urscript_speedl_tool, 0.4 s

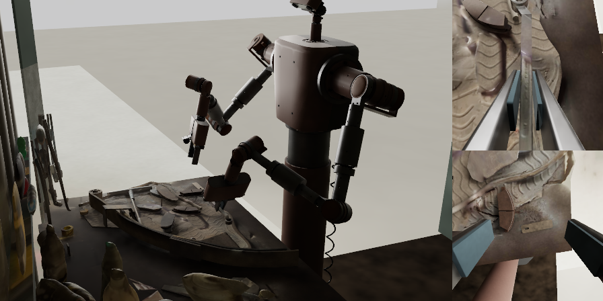R -131 747 1964, -20 98 -5, -25 0 97, 75. L -23 813 1659, -22 84 49, 92 2 39, 11. Camera 880, 0 34 94, 100 0 0

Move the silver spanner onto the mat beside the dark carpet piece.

speedl(in_tool([0.000, 0.000, 0.000, 0.00, 0.00, 0.00]), a=5) # right
rq_move(9) # right
speedl(in_tool([-0.063, 0.007, 0.079, -0.01, -0.01, 0.01]), a=5) # left
rq_move(255) # left
